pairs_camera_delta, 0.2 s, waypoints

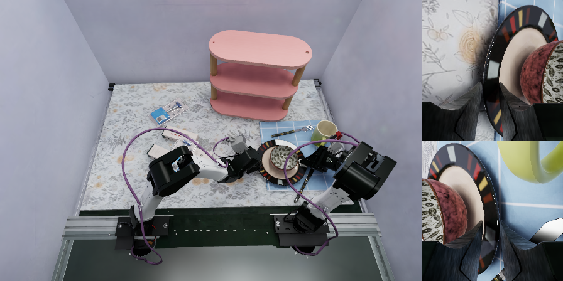R 407 91 1023, -51 -26 82, 74 36 57, 21. L 201 95 1024, 49 -28 83, 75 -36 -56, 22. Camera 957, -2 -51 -86

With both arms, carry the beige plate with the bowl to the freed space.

R: position x=+2 y=-2 z=+0 rotation rx=+0.7 ry=+0.5 rz=-0.6 grip=-1 | L: rotation rx=+0.3 ry=+0.1 rz=-0.1 grip=-1
